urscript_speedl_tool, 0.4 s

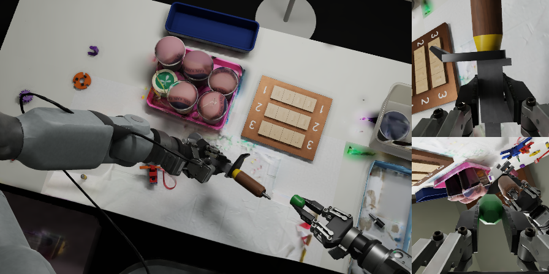R 214 1156 109, -72 34 61, -70 -35 -62, 26. L 46 1209 207, 66 75 -2, -47 39 -79, 24. Camera 1317, 0 97 22, 100 0 0

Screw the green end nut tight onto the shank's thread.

speedl(in_tool([-0.003, 0.053, 0.025, 0.00, 0.02, 0.01]), a=5) # right
rq_move(255) # right
speedl(in_tool([0.000, 0.000, 0.000, 0.00, 0.00, 0.00]), a=5) # left
rq_move(255) # left
